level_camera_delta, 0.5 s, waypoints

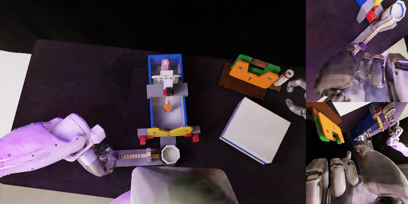R 401 766 250, -52 79 32, -20 25 -95, 21, tips -55 -80 195, -48 -105 194, -28 -77 100, -9 -79 93, 10 -87 83. L -138 948 88, 63 74 26, 20 16 -97, 38, tips -53 72 198, -50 118 198, -23 75 103, -3 77 97, 16 85 87. Camera 1045, 0 96 29, 100 0 0

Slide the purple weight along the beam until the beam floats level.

R500500500500500500501t500500500i500500500l500500500 L437420527530471528502t500501500i500499500r500500500
